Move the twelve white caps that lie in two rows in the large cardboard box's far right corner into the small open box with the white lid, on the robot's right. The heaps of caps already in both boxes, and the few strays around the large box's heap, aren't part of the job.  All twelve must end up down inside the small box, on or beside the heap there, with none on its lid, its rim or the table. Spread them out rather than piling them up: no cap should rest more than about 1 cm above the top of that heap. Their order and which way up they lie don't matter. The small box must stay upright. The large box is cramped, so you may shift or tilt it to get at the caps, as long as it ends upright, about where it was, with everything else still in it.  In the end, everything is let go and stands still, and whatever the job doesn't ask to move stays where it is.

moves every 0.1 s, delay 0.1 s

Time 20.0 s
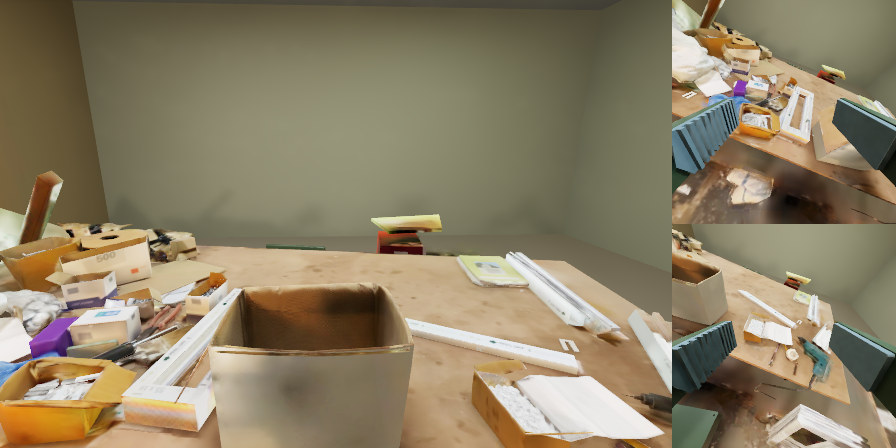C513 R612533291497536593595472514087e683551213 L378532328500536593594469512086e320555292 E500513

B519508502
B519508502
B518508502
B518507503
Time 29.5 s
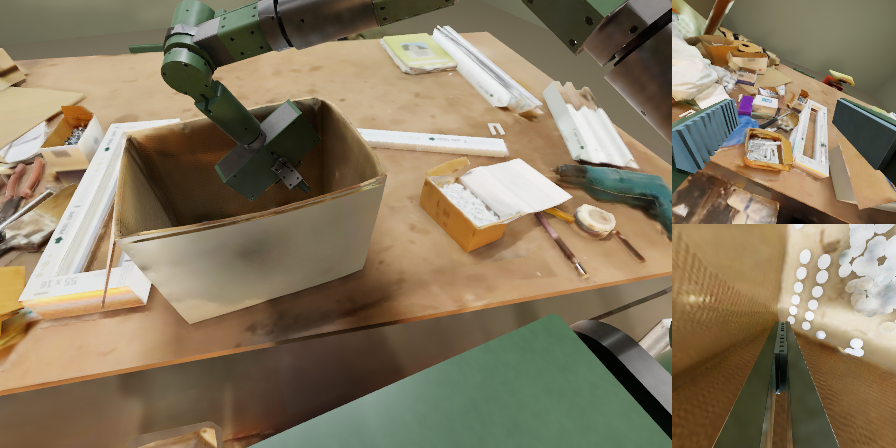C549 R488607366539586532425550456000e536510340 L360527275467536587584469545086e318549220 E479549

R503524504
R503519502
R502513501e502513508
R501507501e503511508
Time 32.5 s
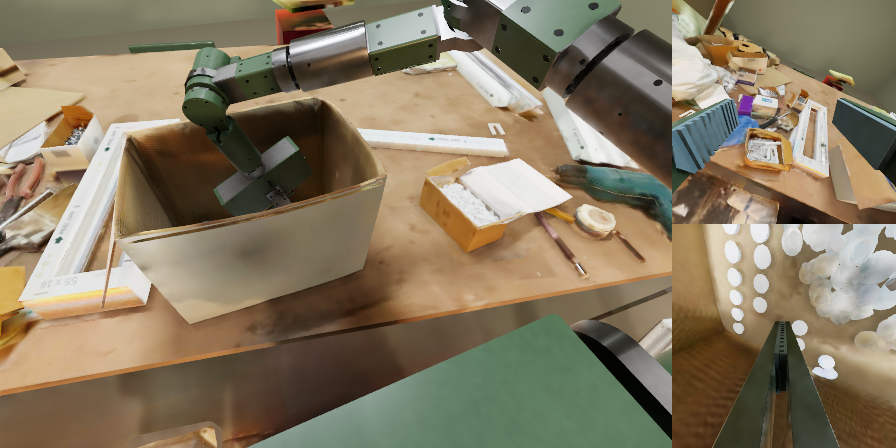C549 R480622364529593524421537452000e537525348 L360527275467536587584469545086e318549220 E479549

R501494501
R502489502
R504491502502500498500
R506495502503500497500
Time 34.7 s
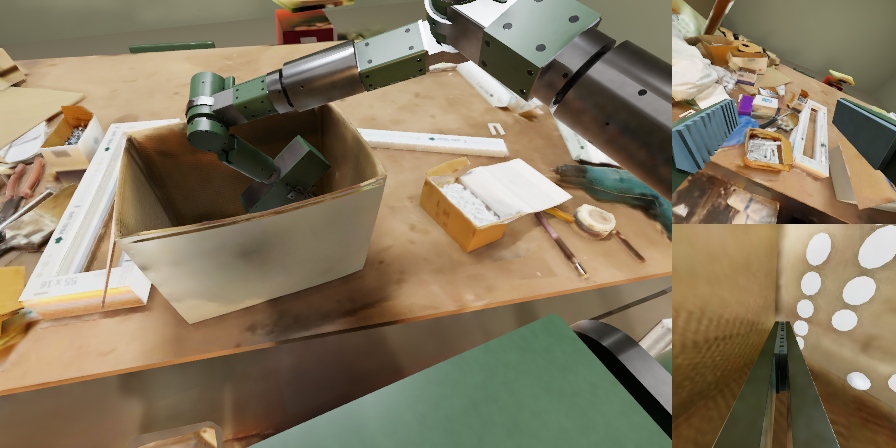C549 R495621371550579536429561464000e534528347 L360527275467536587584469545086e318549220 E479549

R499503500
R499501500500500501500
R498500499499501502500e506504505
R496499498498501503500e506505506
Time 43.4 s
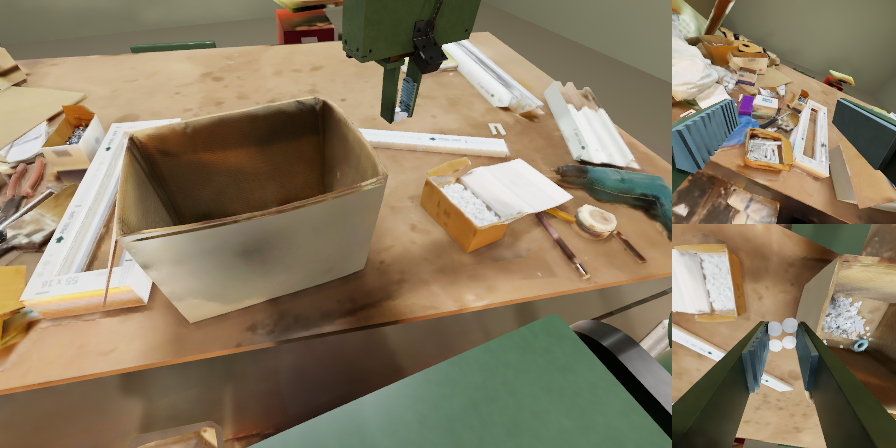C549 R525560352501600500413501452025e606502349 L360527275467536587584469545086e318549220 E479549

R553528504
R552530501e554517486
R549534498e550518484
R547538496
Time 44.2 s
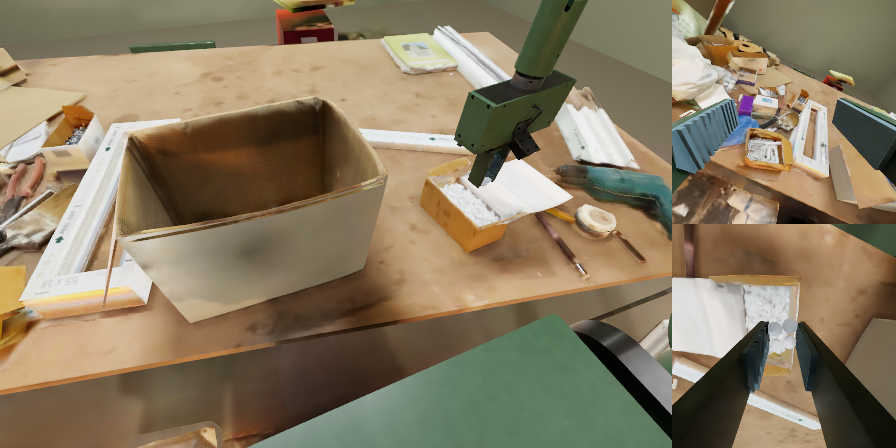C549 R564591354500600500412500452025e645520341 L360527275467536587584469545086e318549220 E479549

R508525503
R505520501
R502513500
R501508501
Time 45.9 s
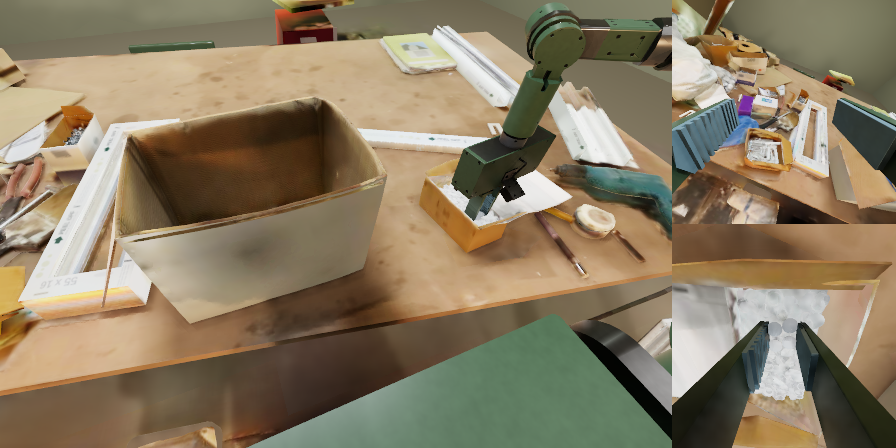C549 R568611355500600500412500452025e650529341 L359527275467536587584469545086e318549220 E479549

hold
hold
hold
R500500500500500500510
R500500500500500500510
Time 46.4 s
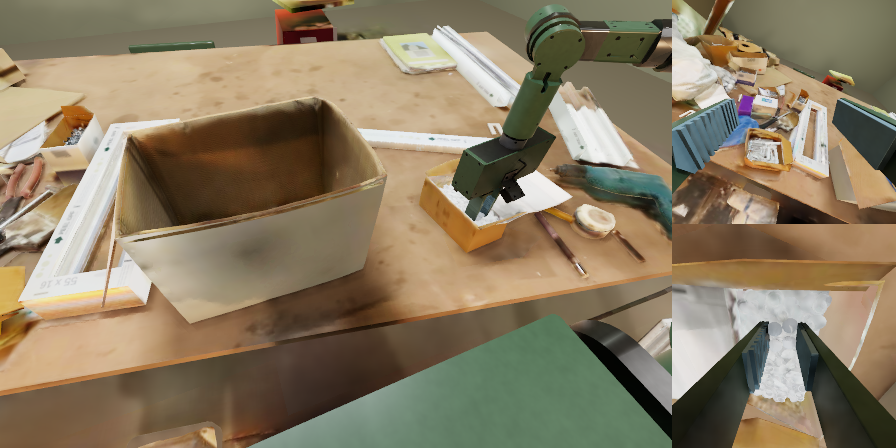C549 R568612355500600500412500452028e650529341 L359527275467536587584469545086e318549220 E479549

hold
hold
hold
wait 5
R500494500500500500466
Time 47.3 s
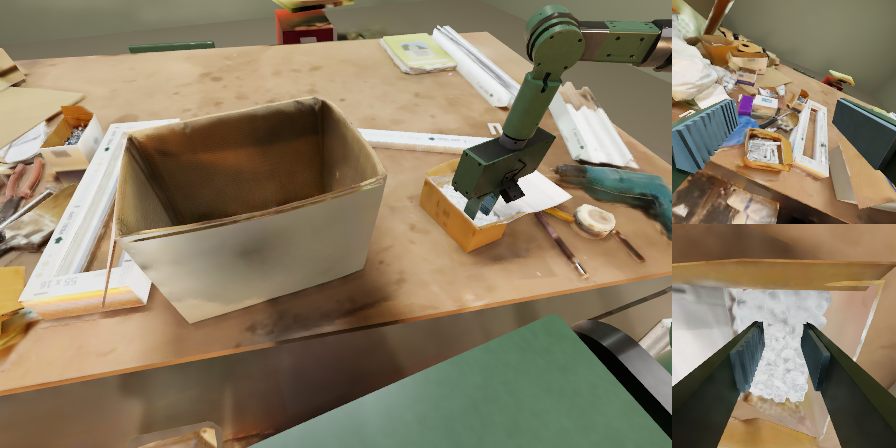C549 R568612355500600500412500452034e650529341 L359527275467536587584469545086e318549220 E479549

R500488500500500500466
R498476500500500500483
R497466499
R490454500
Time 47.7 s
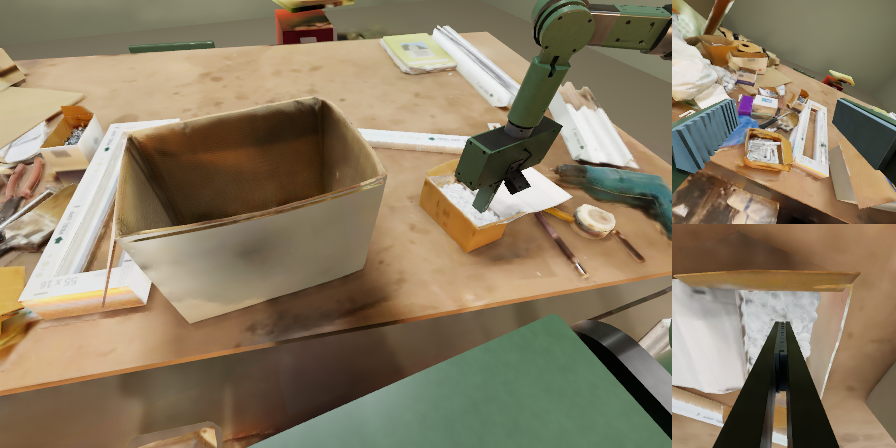C549 R568605355500600500412500452000e649526341 L359527275467536587584469545086e318549220 E479549

R484447501
R473448503
R464450505501501499500
R458455506e454465511
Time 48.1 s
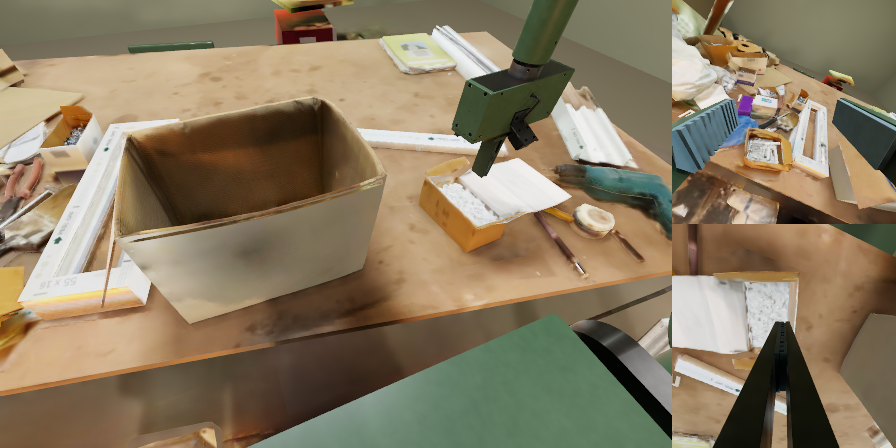C549 R559583356500600500412500453000e640517342 L359527275467536587584469545086e318549220 E479549

R454459507500501499500e451467509
R451463506501501498500
R448467506501501498500
R445472506501502497500
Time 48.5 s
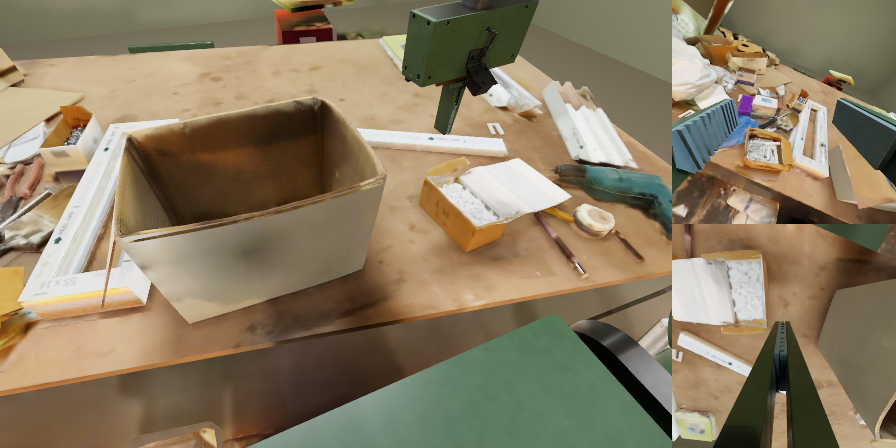C549 R539566359502600501411502455000e618504347 L359527275467536587584469545086e318549220 E479549

R445476505501503497500
R444480502502503496500
R442484500502504495500
R448495495502504495500
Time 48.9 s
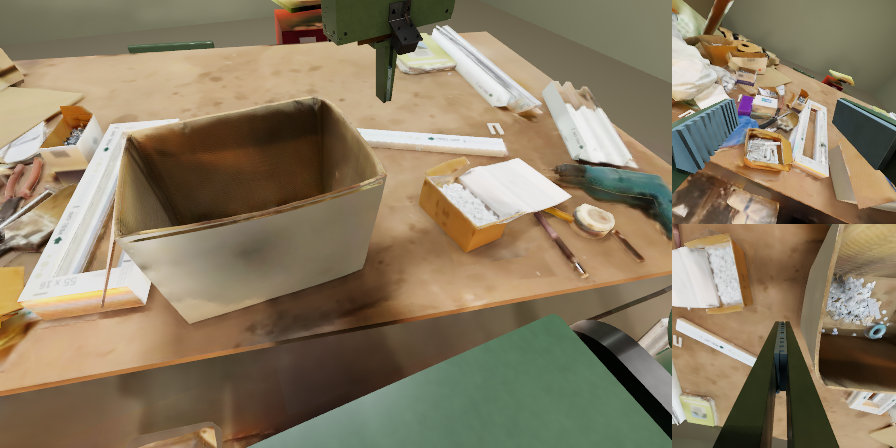C549 R515556360507600503409508460000e591497348 L360527275467536587584469545086e318549220 E479549

R454504492502505495500
R458519490502506494500
R458532489502506493500
R471537491503506492500
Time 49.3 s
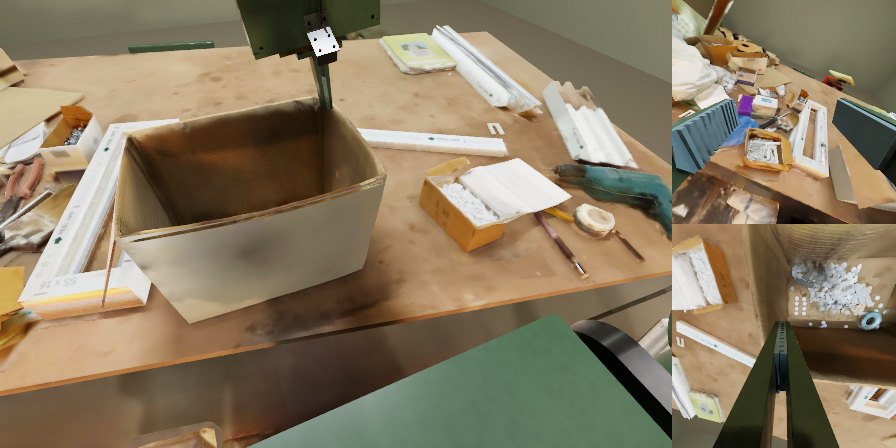C549 R496560357516599505407517468000e567497345 L360527275467536587584469545086e318549220 E479549

R483538494503507492500
R492542497503508492500
R499547498503509490500
R501552499503509490500
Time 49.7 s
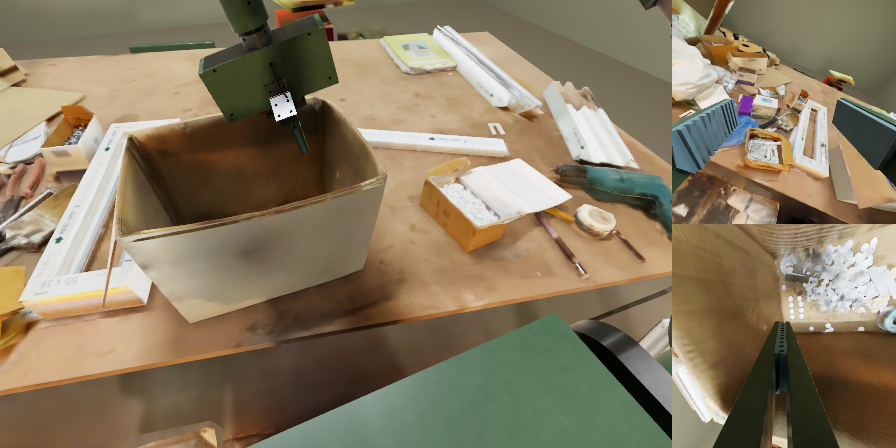C549 R489578355529596507406529481000e551504345 L360527275467536587584469545086e318549220 E479549

R501555499503508491500e474525501
R503555503502506494500e481525504
R505554506502504496500
R505545505501502497500
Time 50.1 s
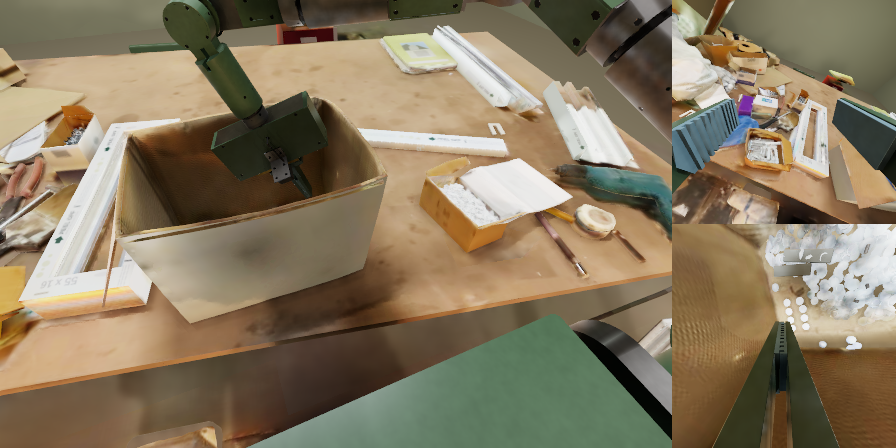C549 R490601356540591507409541493000e541515346 L360527275467536587584469545086e318549220 E479549

R505537505
R504528504
R503521503
R502514502
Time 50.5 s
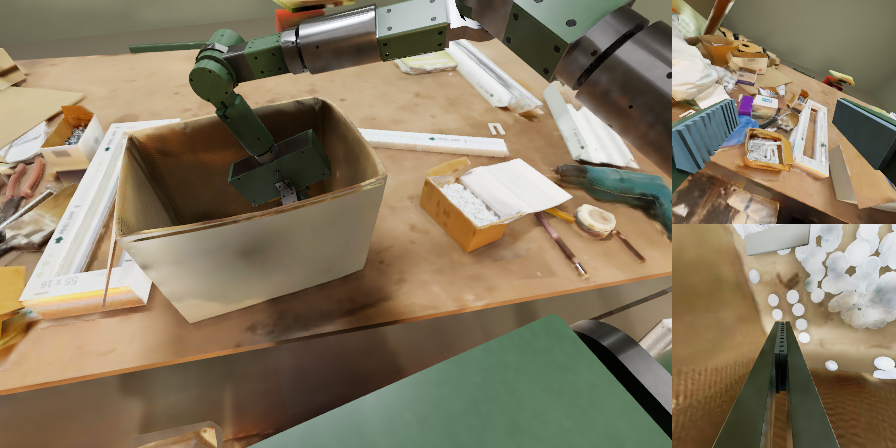C549 R492616358542591507410542494000e540523349 L360527275467536587584469545086e318549220 E479549

R501508501
R501504500
hold
hold
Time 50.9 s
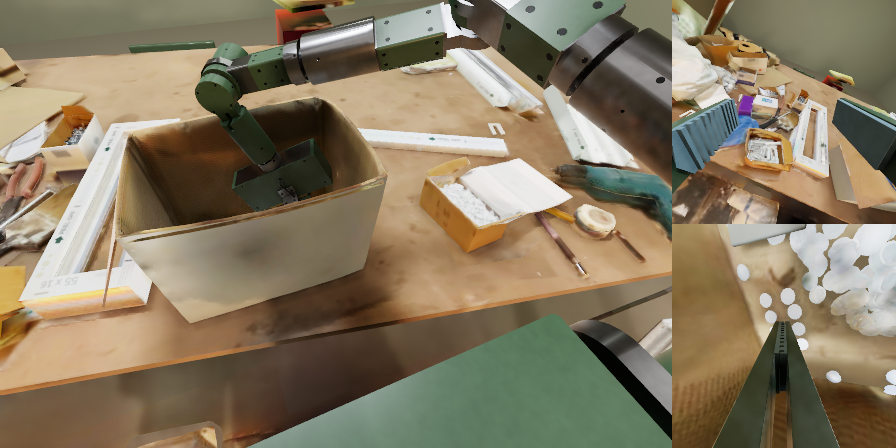C549 R492619359542591507410542494000e540525350 L360527275467536587584469545086e318549220 E479549

hold
R502502503
R503505506
R502506504
R501505501
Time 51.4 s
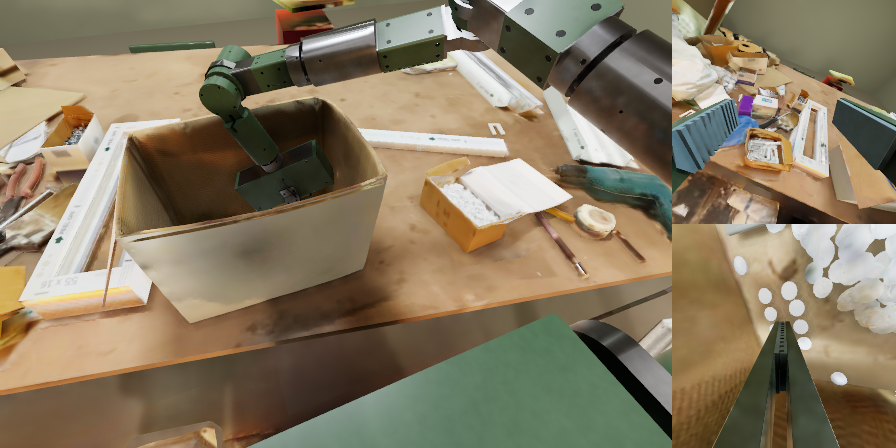C549 R493621360542590507410542494000e540526350 L360527275467536587584469545086e318549220 E479549

R500502500
R499501500
R496500499500500502500
R494499499500500504500
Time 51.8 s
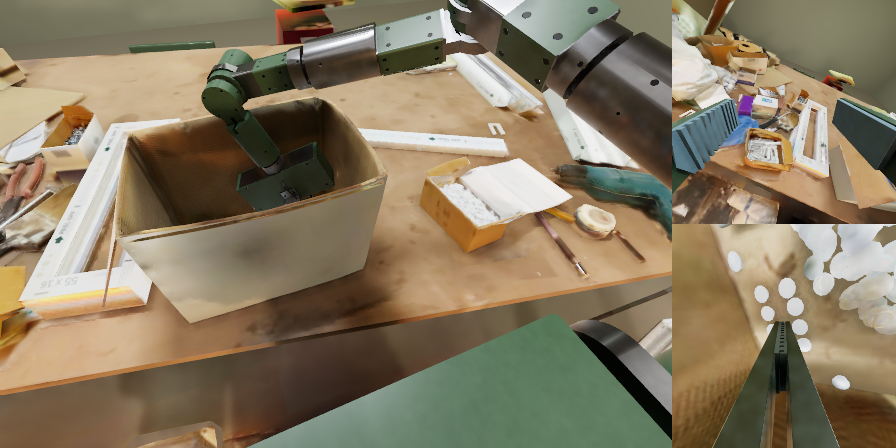C549 R493622360541591507409542495000e541527351 L360527275467536587584469545086e318549220 E479549

R493499500499500506500
R493500500499500508500
R492500500500500508500
R490499500500500508500
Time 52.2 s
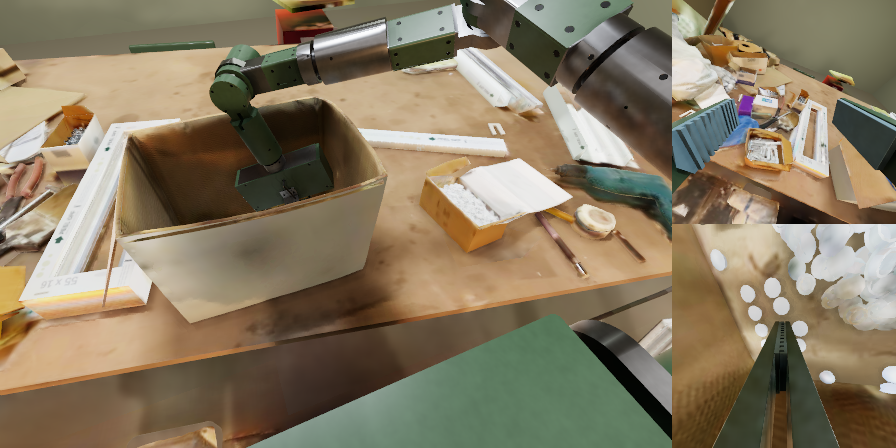C549 R490623360533594506406533494000e544526353 L360527275467536587584469545086e318549220 E479549

R489499499499500508500
R490500500499500508500
R493500500500500506500
R494499500500499505500
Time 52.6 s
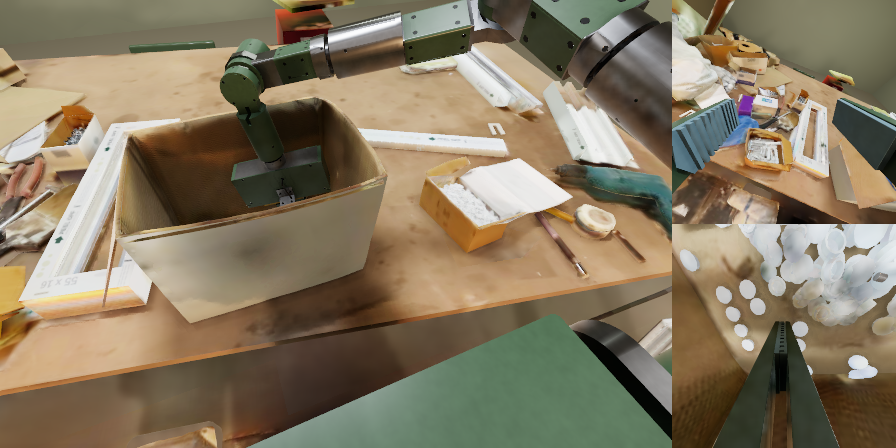C549 R485623360521598505403522493000e548525354 L360527275467536587584469545086e318549220 E479549

R496499500500499503500
hold
R502494500
R504489500
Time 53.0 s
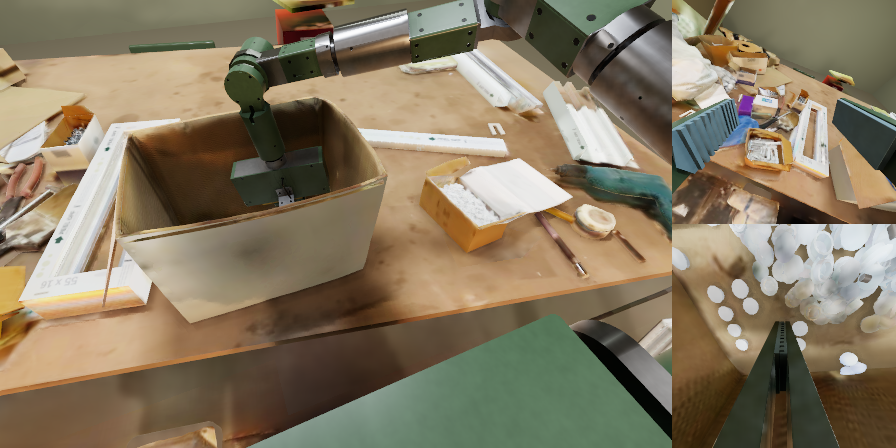C549 R484622360518598505402518493000e550524355 L360527275467536587584469545086e318549220 E479549

R505491501501498498500
R505495500502496495500
R509496499504492488500
R513495499505489483500
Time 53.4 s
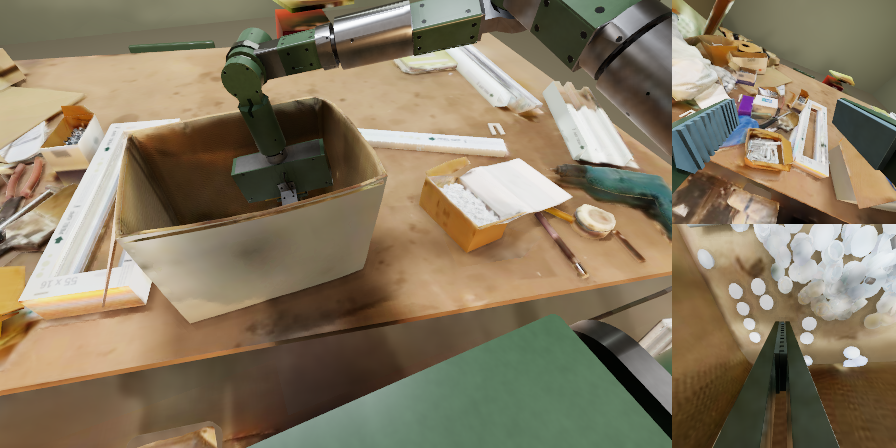C549 R487619360523597508404524489000e548522353 L360527275467536587584469545086e318549220 E479549

R515495500506487481500
R516496501506486481500
R514497503505490485500
R513498504504493489500
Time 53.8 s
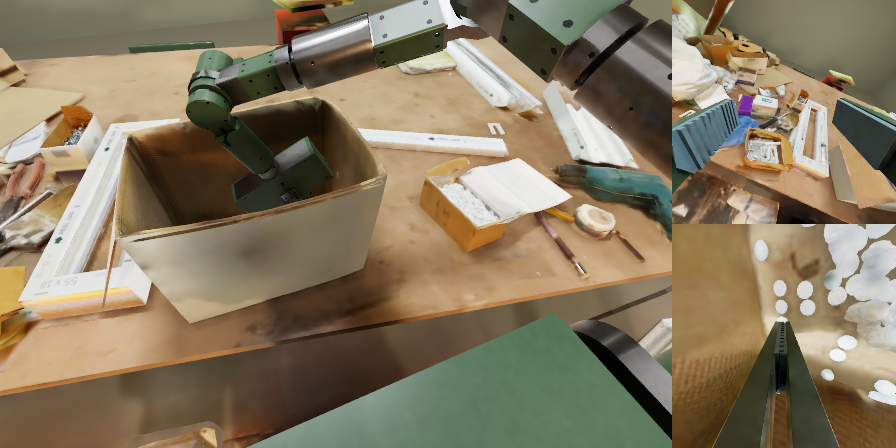C549 R494618360545586523417550475000e537522347 L360527275467536587584469545086e318549220 E479549

R510502504502496494500
R507505504e505507506
R504505503e506508507
R502505502
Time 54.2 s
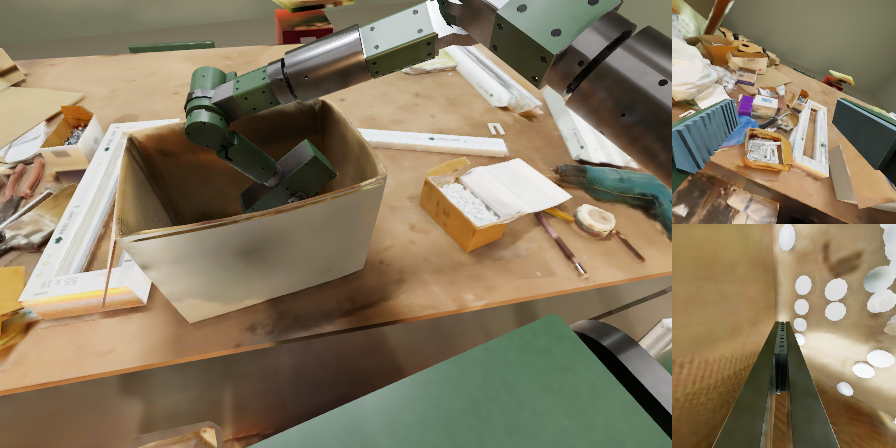C549 R497619363551581528423557473000e535523346 L360527275467536587584469545086e318549220 E479549

R501503501
hold
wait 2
R501502501
R502504503
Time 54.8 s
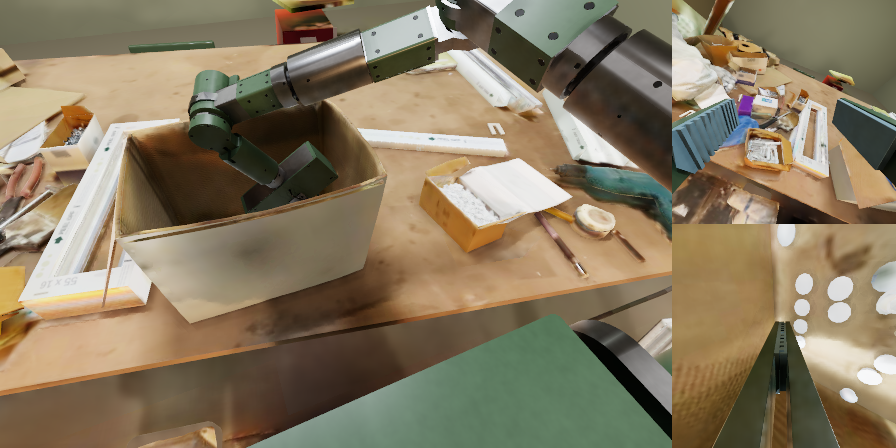C549 R498620363551581528423558473000e536525347 L360527275467536587584469545086e318549220 E479549

R501504502
R500504500
R500503500
R500501500
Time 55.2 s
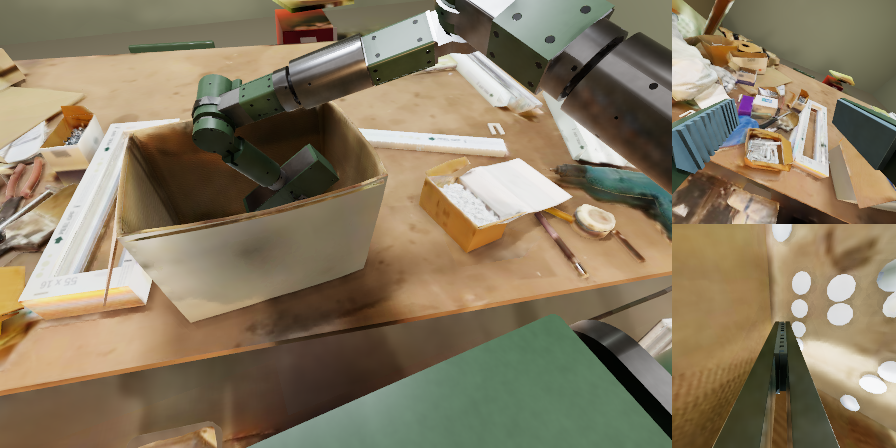C549 R498621363551581528423558473000e536526348 L360527275467536587584469545086e318549220 E479549

R497500499499501502500e505505505
R495500498498501504500e507505506
R494500498498502505500
R493499497498503505500
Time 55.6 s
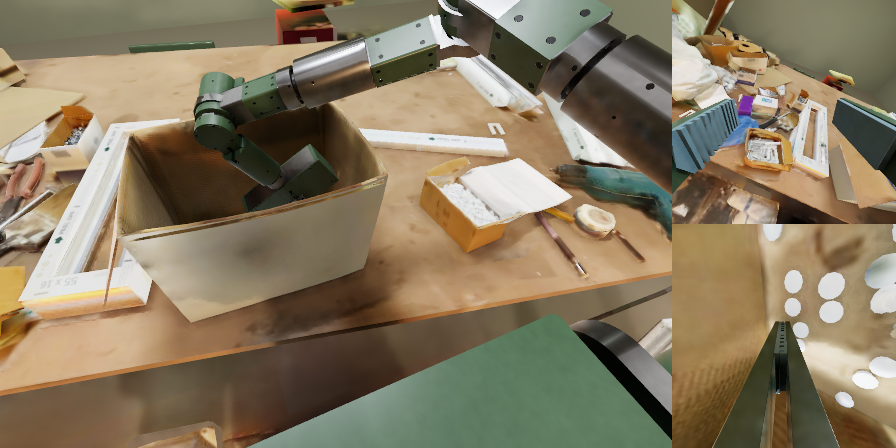C549 R497622363548584526421554473000e537527349 L360527275467536587584469545086e318549220 E479549

R492499497498502506500
R491500497498501506500
R490500497498502506500
R490500497498502506500
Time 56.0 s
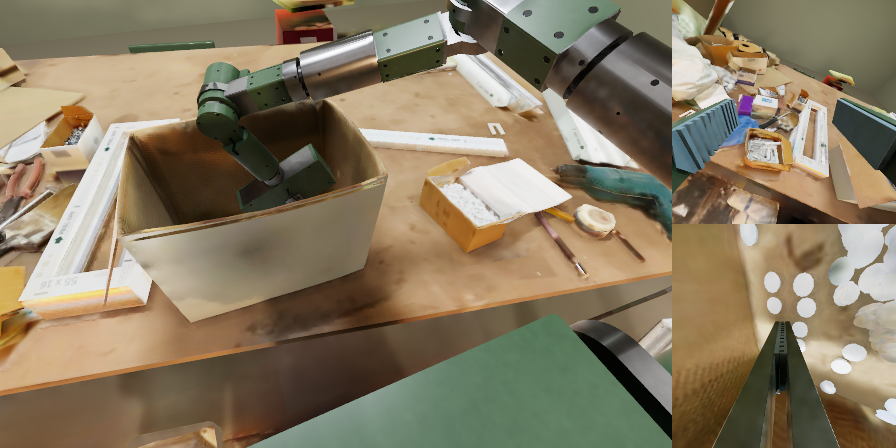C549 R493622362541588522415546474000e540527351 L360527275467536587584469545086e318549220 E479549

R491500497498501505500
R491499497498501504500
R492499498498501503500
R493500498
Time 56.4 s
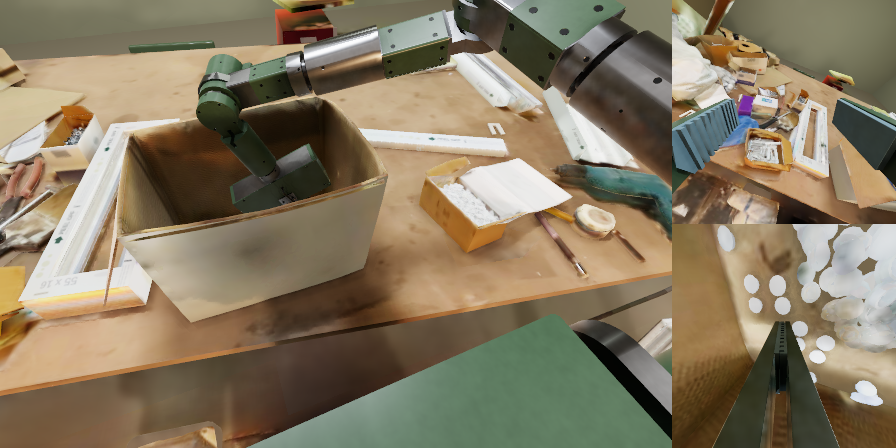C549 R489622360535592519412539474000e541527351 L360527275467536587584469545086e318549220 E479549

R496500499
R499499499
R502494500
R504489501
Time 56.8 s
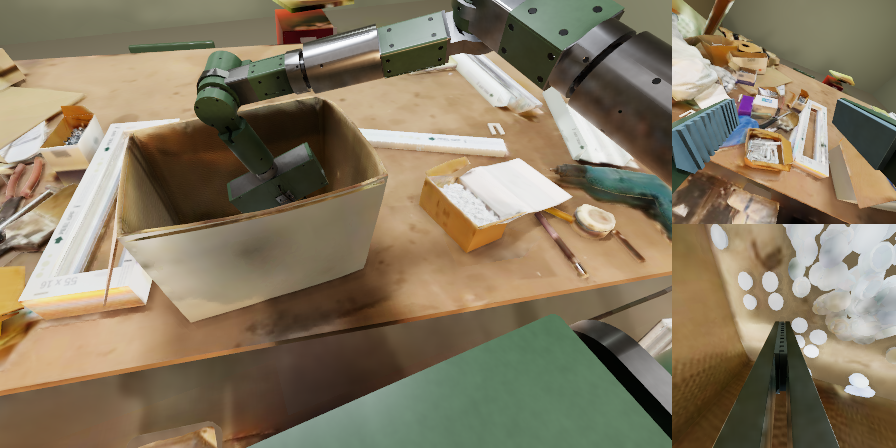C549 R488622360535592518411538475000e541527351 L360527275467536587584469545086e318549220 E479549

R502493501
R500498500
hold
hold
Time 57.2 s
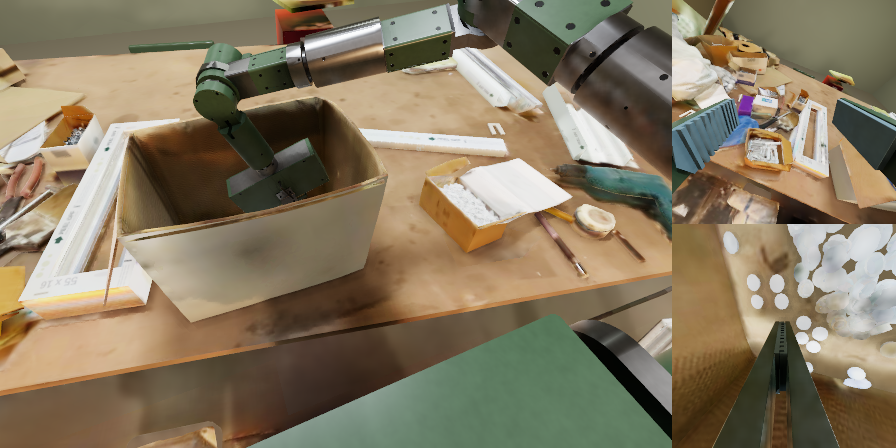C549 R488620360534592518411538475000e542525351 L360527275467536587584469545086e318549220 E479549

R499495500500500501540
R497491499500500501540
R496492499500502503527
R496495499501503504507
R495498501502509510500
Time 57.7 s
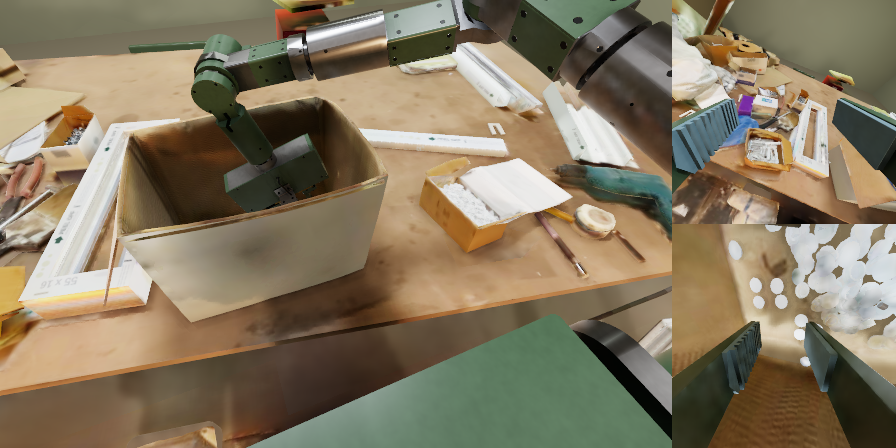C549 R487617360532593518410536476040e544524352 L360527275467536587584469545086e318549220 E479549

R493500501502514516500
R495500503502515518500
R496500503502515518500
R497499502501512514500
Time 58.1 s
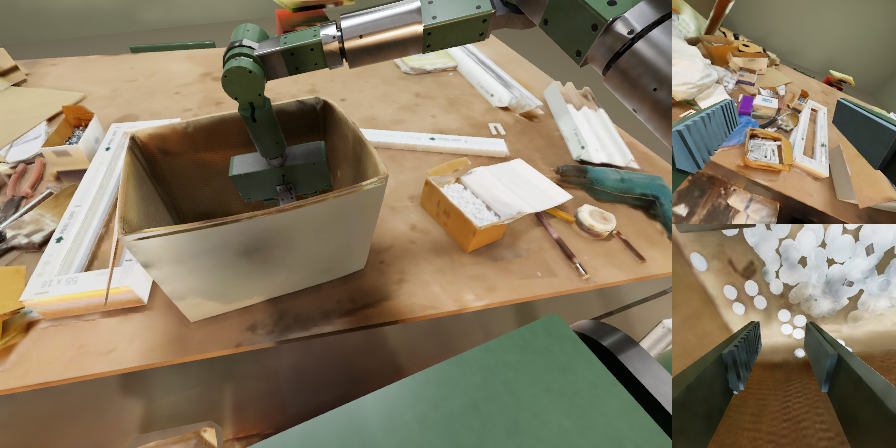C549 R484617360513598515401514496040e553522355 L360527275467536587584469545086e318549220 E479549

R498499500501509510500
R499501501501505506500
R500503502
R500505502
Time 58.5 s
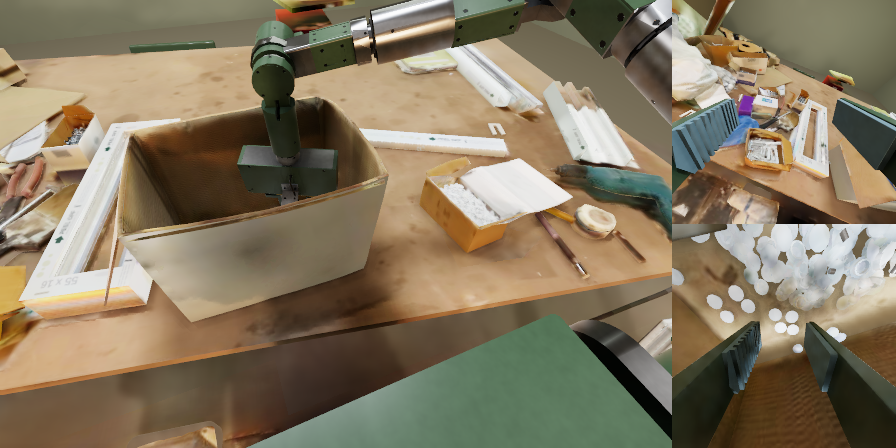C549 R483617360502599516400501507040e561521358 L360527275467536587584469545086e318549220 E479549

R500506502
R500504501
hold
hold
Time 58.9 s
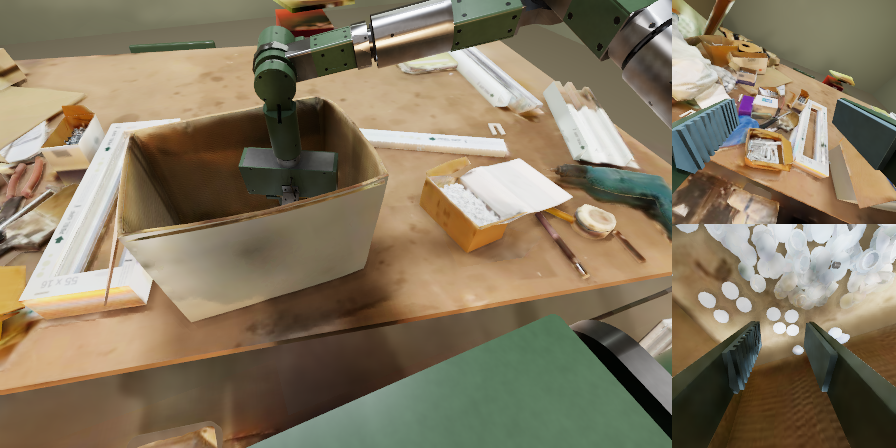C549 R483619361501599516400500507040e561522358 L360527275467536587584469545086e318549220 E479549

hold
R499503501500502500500
R499507502500503500500
R500507501
R500505500
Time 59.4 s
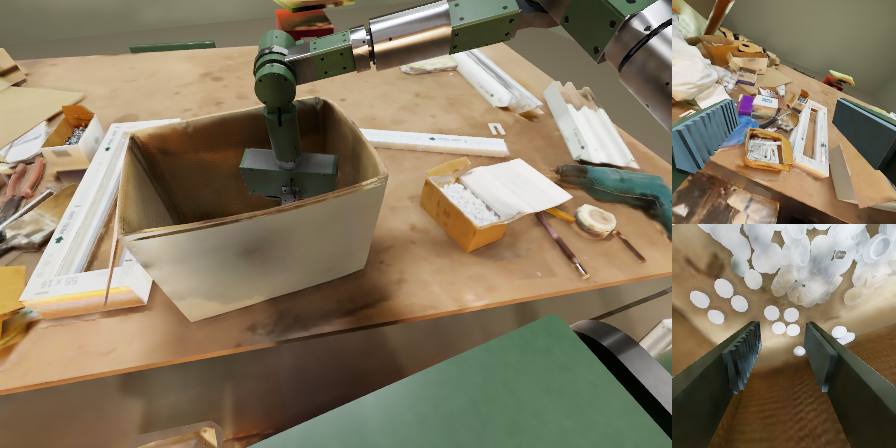C549 R483621361502599516401500510040e561523358 L360527275467536587584469545086e318549220 E479549

R500502498498500501500
R500500497496500501500
R500500496495500500500
R499501494494500501500
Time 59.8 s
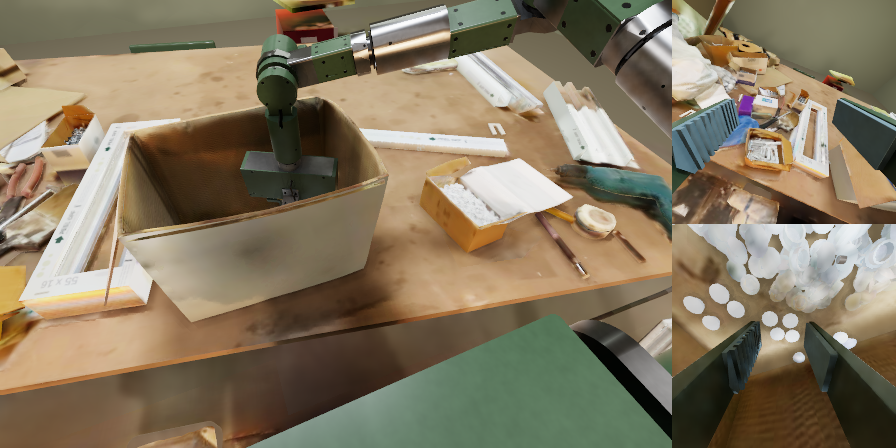C549 R483622360501599513400500510040e561524359 L360527275467536587584469545086e318549220 E479549

R499503496496500501500
R500504500
R500502500
hold
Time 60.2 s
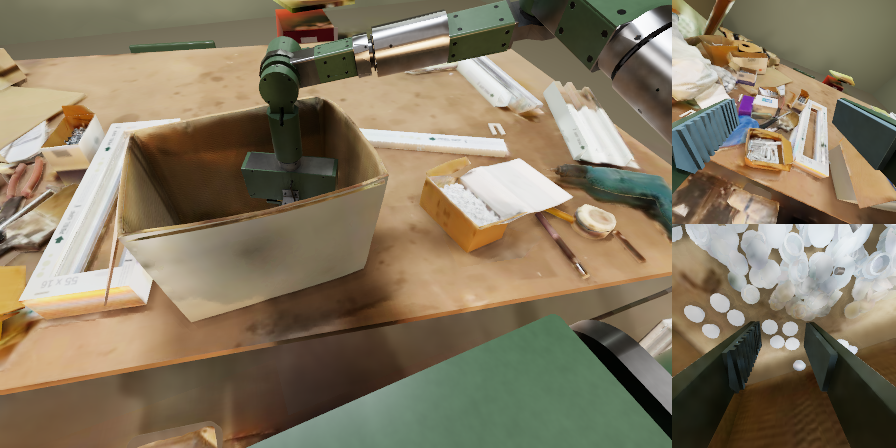C549 R483623359500600508401500510040e562526360 L360527275467536587584469545086e318549220 E479549

hold
hold
R500500499500500500482
R500500500500500500482
R500500500500500500494
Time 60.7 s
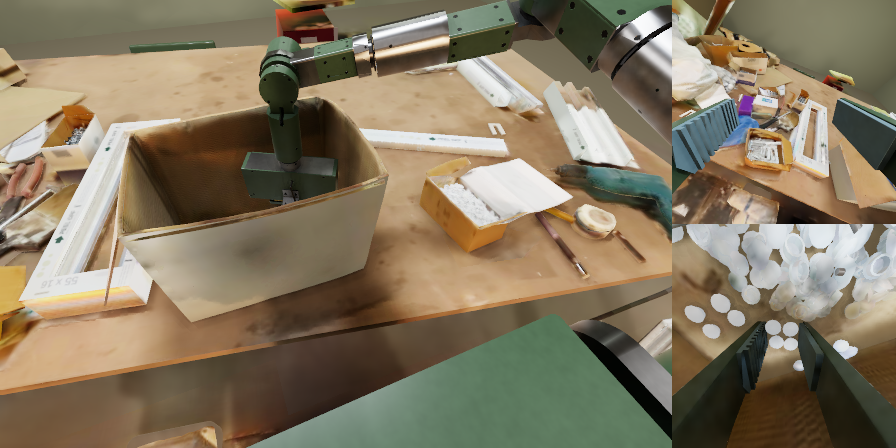C549 R483623359500600508400500510027e562526360 L360527275467536587584469545086e318549220 E479549

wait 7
R500494499
R500489498
R500479497498500500500
R499469495497500500500
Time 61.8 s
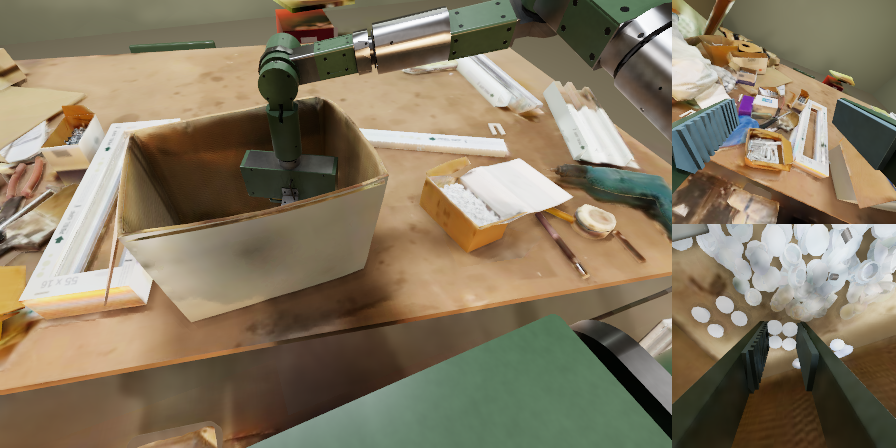C549 R483620358500600507400500510025e562525359 L360527275467536587584469545086e318549220 E479549

R498457493497500500500
R498447492496500501500
R497442492496500501500
R497441492
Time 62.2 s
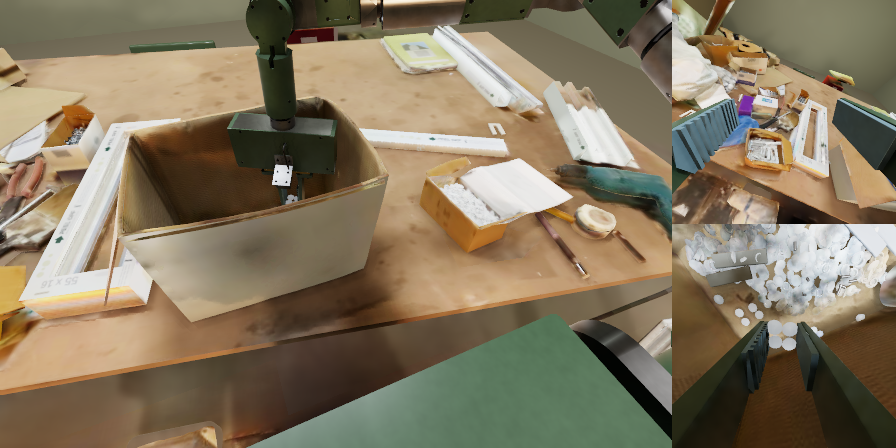C549 R482601355500600501401500510025e565517357 L360527275467536587584469545086e318549220 E479549

R505442492
R513442492
R521445493
R528448495
